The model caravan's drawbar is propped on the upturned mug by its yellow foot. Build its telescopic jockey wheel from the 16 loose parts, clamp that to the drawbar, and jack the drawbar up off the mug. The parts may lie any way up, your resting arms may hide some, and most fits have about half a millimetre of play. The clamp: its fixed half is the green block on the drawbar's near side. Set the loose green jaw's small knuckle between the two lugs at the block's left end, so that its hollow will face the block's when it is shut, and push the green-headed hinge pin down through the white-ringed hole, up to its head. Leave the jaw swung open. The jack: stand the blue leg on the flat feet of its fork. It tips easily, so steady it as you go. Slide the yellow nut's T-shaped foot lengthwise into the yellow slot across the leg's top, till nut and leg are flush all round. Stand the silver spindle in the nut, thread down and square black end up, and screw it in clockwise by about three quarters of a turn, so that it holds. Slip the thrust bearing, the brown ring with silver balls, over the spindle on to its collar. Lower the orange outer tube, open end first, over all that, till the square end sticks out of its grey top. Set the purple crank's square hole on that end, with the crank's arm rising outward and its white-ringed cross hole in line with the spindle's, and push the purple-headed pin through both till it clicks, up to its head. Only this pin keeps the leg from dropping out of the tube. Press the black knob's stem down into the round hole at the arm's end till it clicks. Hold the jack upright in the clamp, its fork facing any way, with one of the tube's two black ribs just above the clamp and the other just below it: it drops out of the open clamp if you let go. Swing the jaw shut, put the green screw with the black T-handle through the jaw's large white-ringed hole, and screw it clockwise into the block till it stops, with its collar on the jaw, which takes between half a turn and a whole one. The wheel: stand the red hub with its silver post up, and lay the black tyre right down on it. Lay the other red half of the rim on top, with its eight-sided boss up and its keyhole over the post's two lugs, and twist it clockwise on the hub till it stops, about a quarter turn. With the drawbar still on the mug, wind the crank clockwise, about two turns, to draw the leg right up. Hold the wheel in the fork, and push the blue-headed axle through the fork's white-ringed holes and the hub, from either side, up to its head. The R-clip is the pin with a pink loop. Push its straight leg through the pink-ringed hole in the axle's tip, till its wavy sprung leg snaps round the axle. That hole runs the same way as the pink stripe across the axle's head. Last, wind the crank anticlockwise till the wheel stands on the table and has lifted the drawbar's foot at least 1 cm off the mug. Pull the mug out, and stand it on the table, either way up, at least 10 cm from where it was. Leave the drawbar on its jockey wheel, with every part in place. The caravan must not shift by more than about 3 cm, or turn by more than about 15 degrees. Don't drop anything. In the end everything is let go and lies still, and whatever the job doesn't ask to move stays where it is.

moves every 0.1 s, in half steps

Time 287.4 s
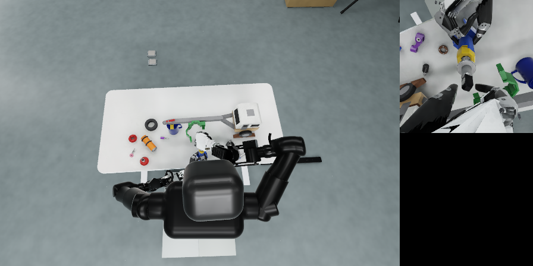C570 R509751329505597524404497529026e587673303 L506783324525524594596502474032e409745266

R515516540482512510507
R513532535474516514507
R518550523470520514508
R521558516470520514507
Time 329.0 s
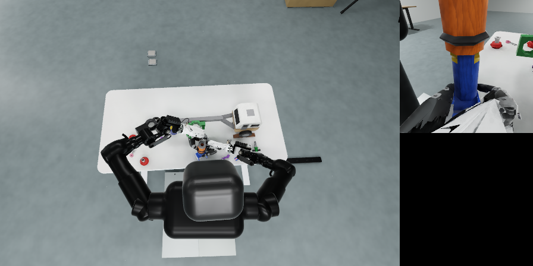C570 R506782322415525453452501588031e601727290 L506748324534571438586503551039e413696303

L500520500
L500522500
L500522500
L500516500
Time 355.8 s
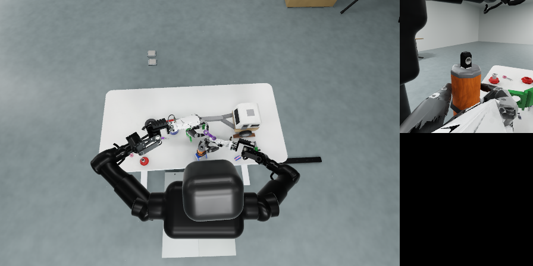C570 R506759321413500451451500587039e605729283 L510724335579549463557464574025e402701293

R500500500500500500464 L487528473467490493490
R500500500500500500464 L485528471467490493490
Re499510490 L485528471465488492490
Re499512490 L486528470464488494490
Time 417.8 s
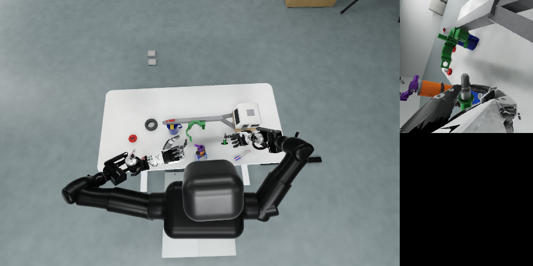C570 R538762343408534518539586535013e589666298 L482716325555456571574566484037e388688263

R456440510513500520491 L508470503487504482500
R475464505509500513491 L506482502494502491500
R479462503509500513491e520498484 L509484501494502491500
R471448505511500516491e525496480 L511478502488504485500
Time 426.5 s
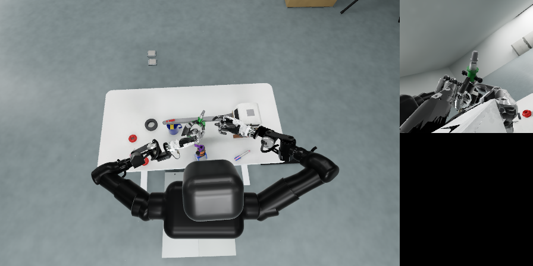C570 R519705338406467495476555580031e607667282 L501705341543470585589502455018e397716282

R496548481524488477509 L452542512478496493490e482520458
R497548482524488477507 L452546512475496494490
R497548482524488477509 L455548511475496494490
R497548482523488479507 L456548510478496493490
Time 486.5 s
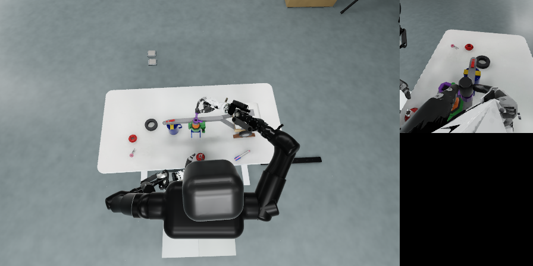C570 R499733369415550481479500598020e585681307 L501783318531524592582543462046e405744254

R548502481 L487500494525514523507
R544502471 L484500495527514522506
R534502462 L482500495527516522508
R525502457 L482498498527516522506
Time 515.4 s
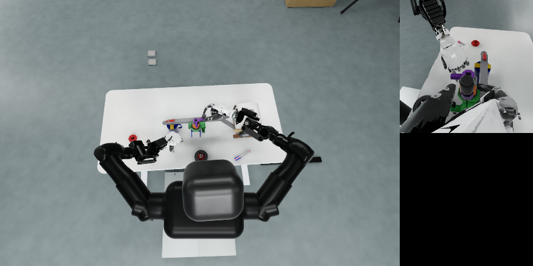C570 R509733359415550482479500598032e598681299 L468788338515598486561502579077e409688299

L429498521501478503494
L428498520500476504493
L430498520501478506500
L430496520501478506494
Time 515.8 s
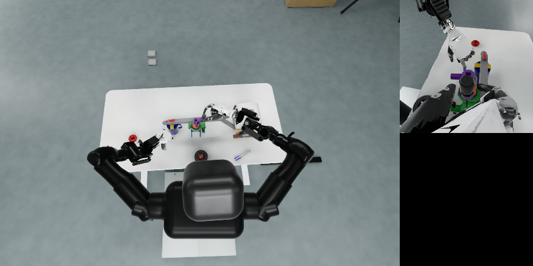C570 R509733359415550482479500598032e598681299 L454788342514598488548504588069e405687294

L429496519502476504493
L429496519502476504500
L430496517501476506494
L425496516503476507494
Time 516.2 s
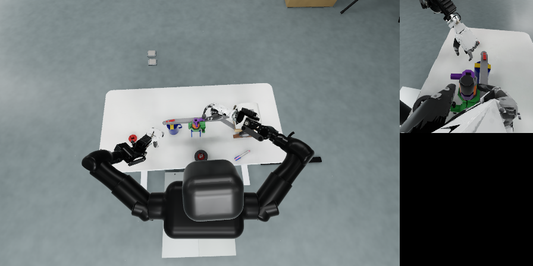C570 R509733359415550482479500598032e598681299 L440787346512599492533504594059e401686290

L428496516503476507500e480502475
L429494514501476506495
L429496511501476506495
L428496513503476507500
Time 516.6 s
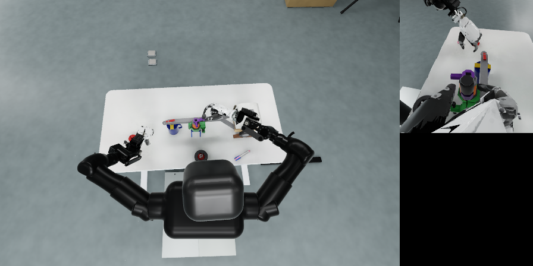C570 R509733359415550482479500598032e598681299 L426786349509600495517503599052e398686286

L429496511503476507500
L427494510501476506500
L428494509501476506500
L431494508504476505500
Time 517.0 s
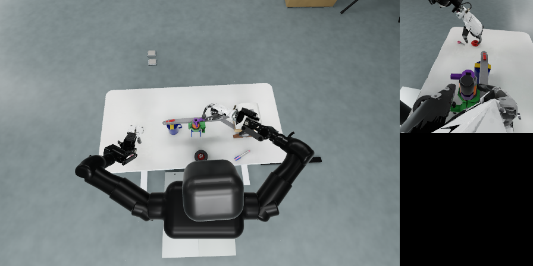C570 R509733359415550482479500598032e598681299 L411785352505600498500502600052e397686284

L439496506504480505500
L449496505501482506500
L461496506501486503500
L473496504501490503500
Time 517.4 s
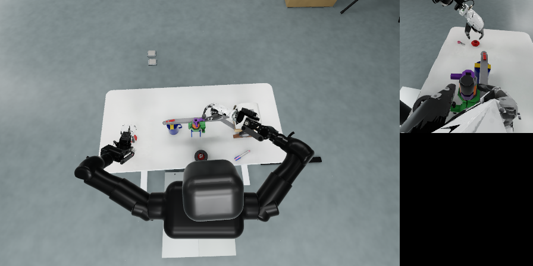C570 R509733359415550482479500598032e598681299 L402784353502600500489500599052e396686283

L480504502502492501500
L483508501502494501500
L485510502500494500500
L487508501
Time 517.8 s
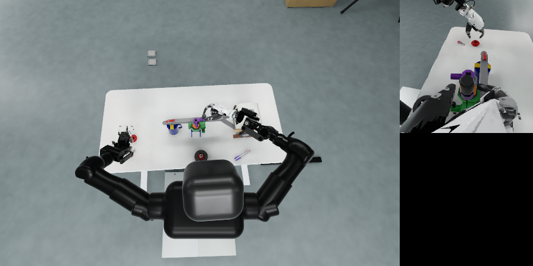C570 R509733359415550482479500598032e598681299 L398786353501600501484499599052e396687283

L489508502500496500500
L492508502501496503500
L492508502501496503500
L496504502
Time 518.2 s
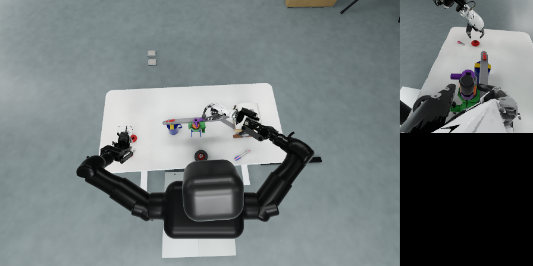C570 R509733359415550482479500598032e598681299 L395787353500600501481499598052e396688284

hold
hold
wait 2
L502514501
L500526500
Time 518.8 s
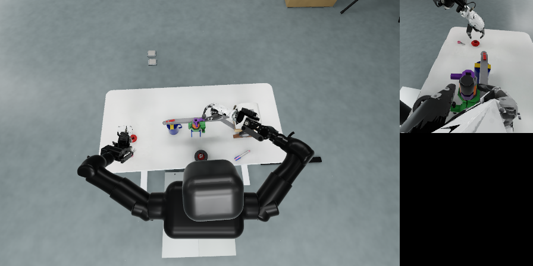C570 R509733359415550482479500598032e598681299 L395788354500600502481498598052e397689285

L502522497
L502520497
L502518501
L501518498
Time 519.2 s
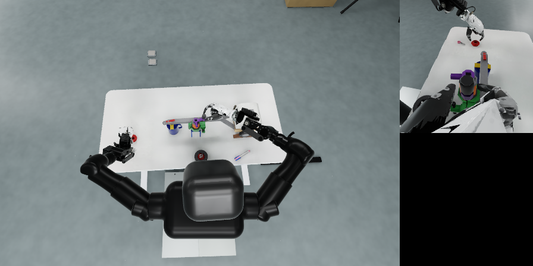C570 R509733359415550482479500598032e598681299 L395792354500600501481499598052e397691287

L503516499
L500512500
L502512501
L502512501
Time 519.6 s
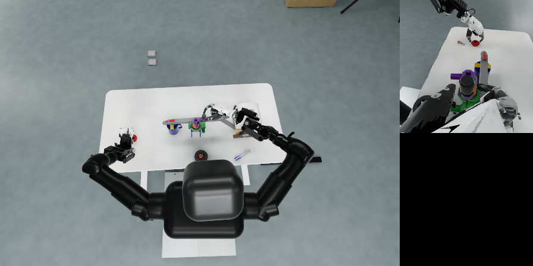C570 R509733359415550482479500598032e598681299 L395795354499600501481499598052e398693288

L503510499
L501506498499500497491
L503502499499500497491
hold
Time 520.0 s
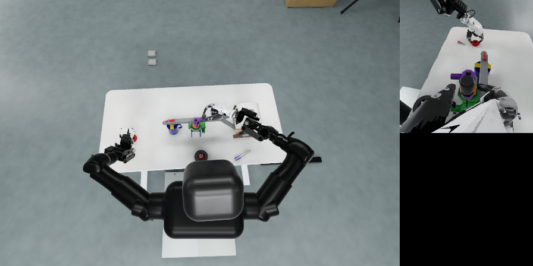C570 R509733359415550482479500598032e598681299 L396796354501600501481499598043e398693288

hold
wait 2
L500500500500500500493
L500500500500500500493
hold
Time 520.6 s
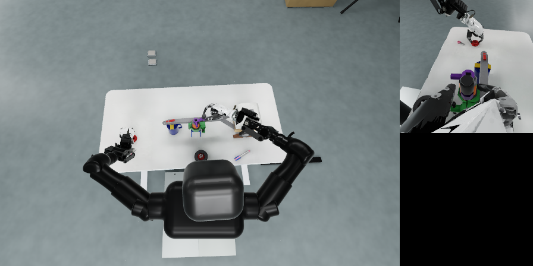C570 R509733359415550482479500598032e598681299 L396796354501600501481499598039e398693288

hold
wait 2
L500500500500500500465
L500500500500500500465
L500500500500500500465
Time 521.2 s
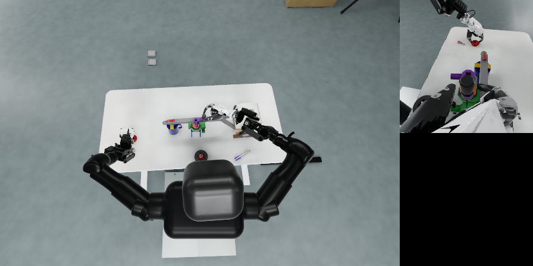C570 R509733359415550482479500598032e598681299 L396796354501600501481499598039e398693288

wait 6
L500480500
L500460500
L508452503502506501490
L521458501503512499490
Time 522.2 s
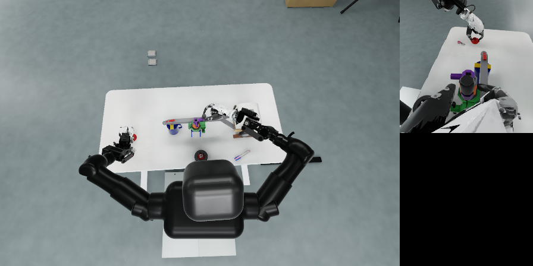C570 R509733359415550482479500598032e598681299 L397789353501600501484500599039e397689285

L547476497501522498490
L564492493499530497490
L551500495498522496490
L551500495499522497490
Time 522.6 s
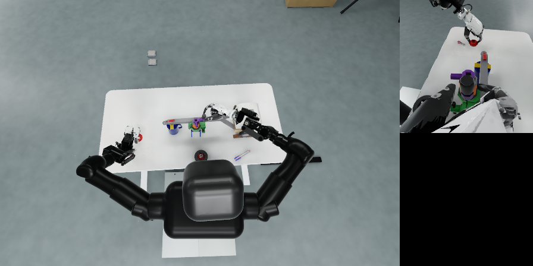C570 R509733359415550482479500598032e598681299 L408788352503600500501500600039e397687284

L562500492499530497490
L555500492499524497490
L554498494499524497490
L565498491499530497490
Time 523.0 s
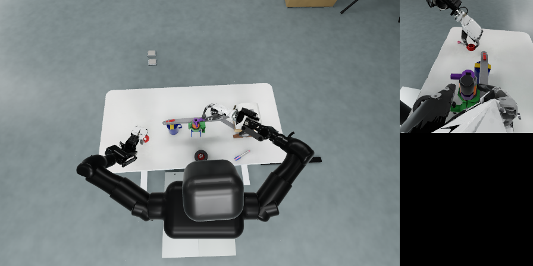C570 R509733359415550482479500598032e598681299 L420787350504600498520501598039e397686285

L556498493499524497490
L556498491499524497490
L567498488501530498490
L559498490499526497490
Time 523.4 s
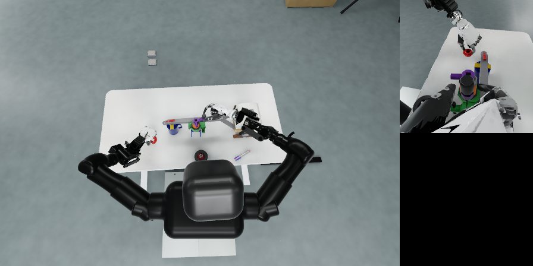C570 R509733359415550482479500598032e598681299 L430787348505600498535500594039e399686287

L557498489499524497490
L565496487501528498490
L562496488501526498490
L561494487501526498490
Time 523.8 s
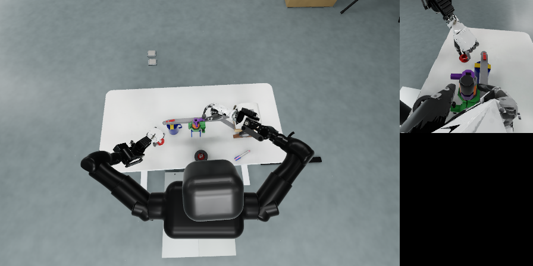C570 R509733359415550482479500598032e598681299 L443787345506600496553500585038e401686290

L567494484500528500490
L565494484498526499490
L565492484500526500490
L567492481503528499490
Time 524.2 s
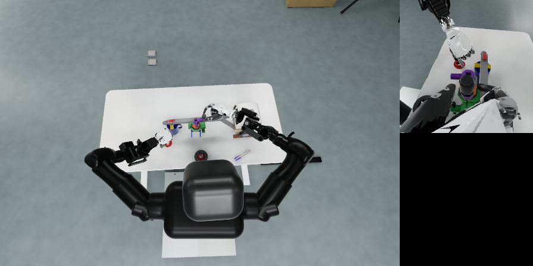C570 R509733359415550482479500598032e598681299 L456785341505600495568500574038e404685293

L566492483501526498490
L564492482500526500490
L568490479502528501490
L566490478502526501490
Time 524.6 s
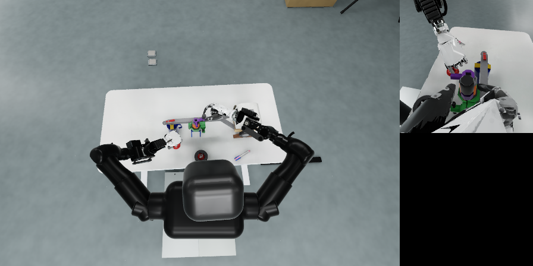C570 R509733359415550482479500598032e598681299 L469784337505600495580499560038e409685298

L567490476502526501490
L569490473502528501490
L567490474502528501490
L567490474503528499490
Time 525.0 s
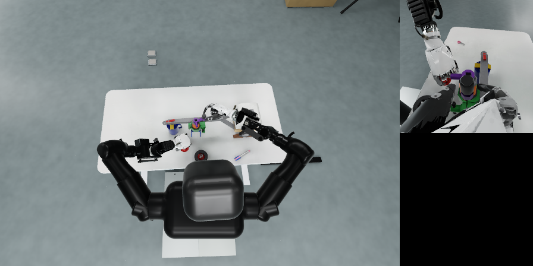C570 R509733359415550482479500598032e598681299 L481782333503600495588499547038e414684302

L568488472503528499490e530504519
L566490471502526501490
L564490470503526502490
L562490470503526502490
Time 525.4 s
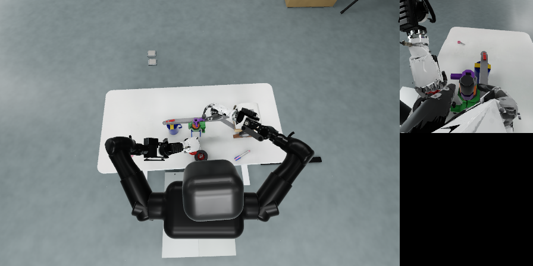C570 R509733359415550482479500598032e598681299 L495780326502600497596499528038e421684306

L554492475502522501490
L535494482502514501490
L527498487503512499490
L527502487503512499490
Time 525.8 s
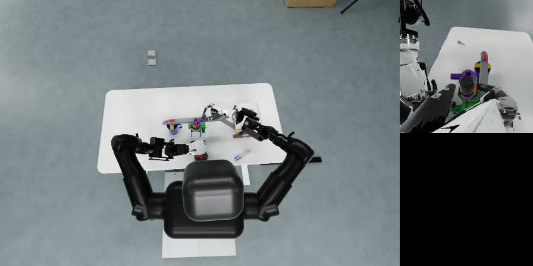C570 R509733359415550482479500598032e598681299 L502779323501600498598499518038e427684308

L526502488502510501490
L521502490502508501490
L510502495
L503506499
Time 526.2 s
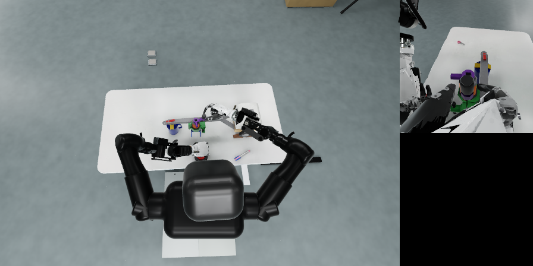C570 R509733359415550482479500598032e598681299 L506779321501600499599499513038e430685309

L502512501
L503516499
L501516498
L500514500
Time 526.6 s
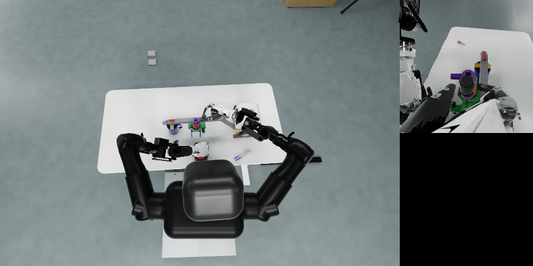C570 R509733359415550482479500598032e598681299 L506782321501600499599499513038e430686310

L500510500
L501504498
hold
hold
L498506499
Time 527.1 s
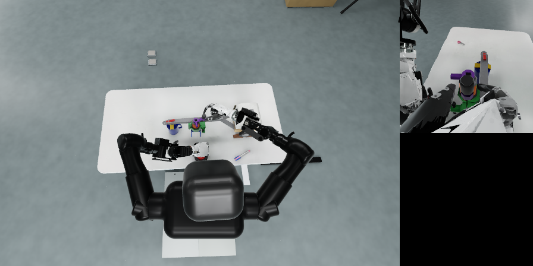C570 R509733359415550482479500598033e598681299 L506782321501600499599499513038e431687310

L498510499
L498510499
L500508500
L500506500500494500490
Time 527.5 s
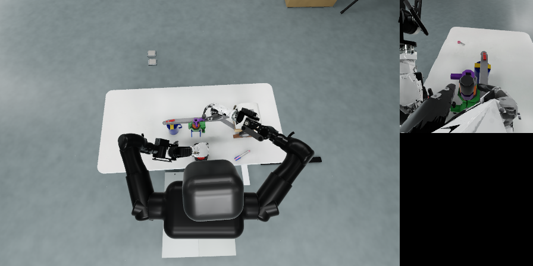C570 R509733359415550482479500598033e598681299 L506784321501600499599499513038e431688311

L501504498500486500490
L502504497500478500490
L502506497500474500490
L500506496499496502490
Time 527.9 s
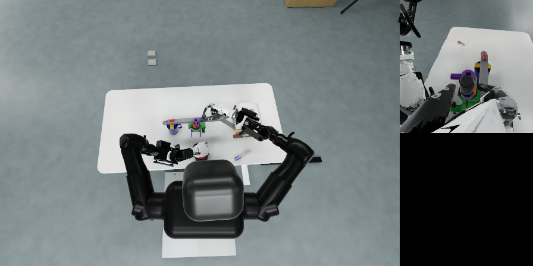C570 R509733359415550482479500598033e598681299 L506784322502600500596498528038e431690311

L498506496497520501490
L495506497497530501490
L489508498499532502490
L490508496501534503490
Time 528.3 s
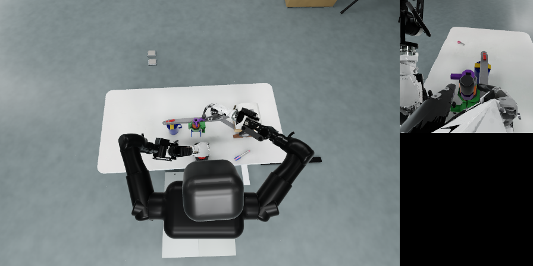C570 R509733359415550482479500598033e598681299 L507784322503600500600497510038e431689311

L492508495500532504490
L494510494498506503490
L496510495498482503490
L493512496498476503490
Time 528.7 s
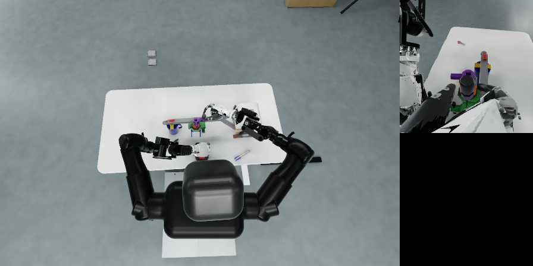C570 R509733359415550482479500598033e598681299 L507784322503600500600497504038e431688311

L492514495498480503490
L490512494498490503490
L489512495
L489512495
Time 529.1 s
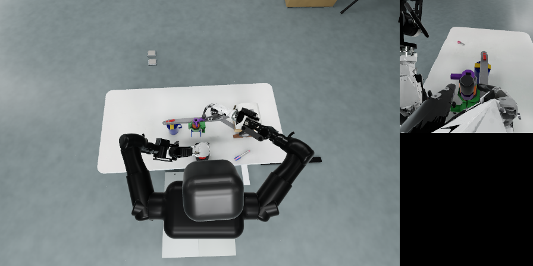C570 R509733359415550482479500598033e598681299 L508784322503600500599497512038e431689311

L489512495
L489512495
L489512495
L489512495
L489512495
L489512495
L489512495
L489512495
L489512495
L489512495
L492508497
L497504498
L497506498498490503490
L497506498498480503490
L495506497498476503490
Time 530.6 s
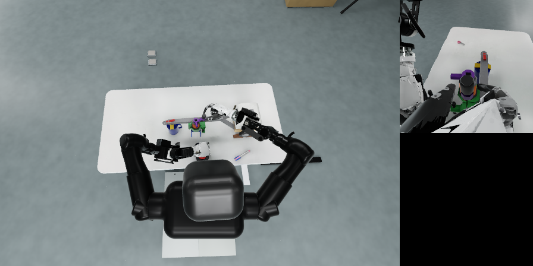C570 R509733359415550482479500598033e598681299 L508784322502600500598498522038e432690311

L495506497499476502490
L496506495499476502490
L496506495499476502490
L496506495499478502490
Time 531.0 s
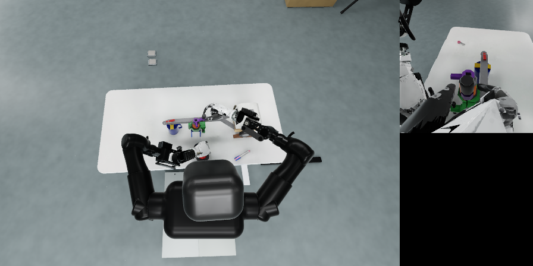C570 R509733359415550482479500598033e598681299 L508784323502600501592498539038e433692312

L494506494498478503490
L496506495498478503490
L499506494499478502490
L499506494498486499490e499522502
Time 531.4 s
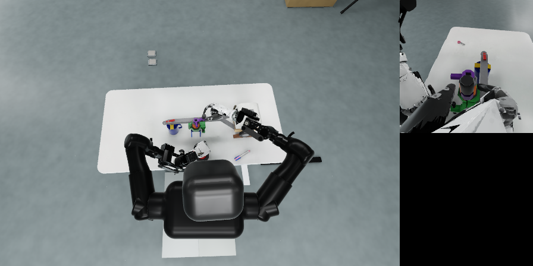C570 R509733359415550482479500598033e598681299 L508784323502600501585498553038e434695312

L497506493e496514500
L496506495
L496506495
L496506495
L496506495
L496506495
L496506495
L496506495
L496506495
L496506495
L496506495
L496506495
L496506495498512503490
